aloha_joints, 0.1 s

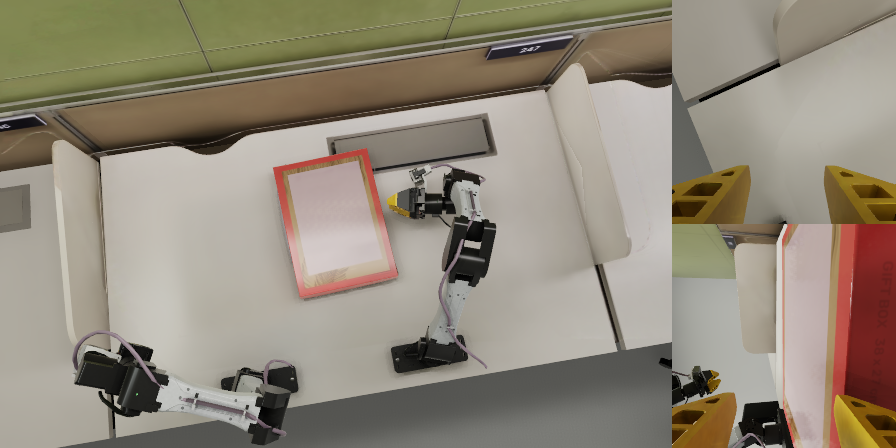R joints -20 136 94 -78 -77 -34, 409 -205 98, 23 96 -18, 1 -19 -98, 53. L joints 65 69 83 -75 0 0, 111 472 287, 20 44 -87, 91 -42 0, 39. Camera 81 10 1431, 22 -4 -98, -18 -98 0
[1.139, 1.204, 1.447, -1.309, 0.005, 0.005, 0.42, -0.346, 2.381, 1.636, -1.353, -1.350, -0.587, 0.57]

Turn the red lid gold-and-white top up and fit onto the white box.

[1.139, 1.204, 1.447, -1.309, 0.005, 0.005, 0.42, -0.365, 2.396, 1.660, -1.423, -1.310, -0.661, 0.58]
